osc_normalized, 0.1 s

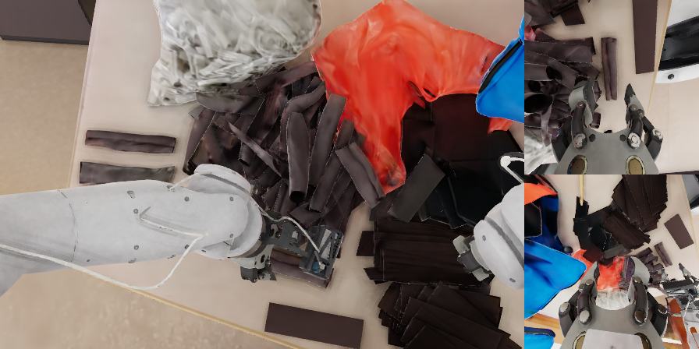R 381 -269 253, 10 -14 -99, -59 79 -17, 48. L 364 0 81, -7 -35 -93, -97 25 -2, 50. Camera 233 10 1123, 24 2 -97, 9 -100 0

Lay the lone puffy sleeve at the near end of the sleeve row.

[0.000, 0.000, 0.000, 0.000, 0.000, 0.000, 0.20, -0.004, -0.033, -0.009, -0.006, 0.018, 0.000, 0.17]
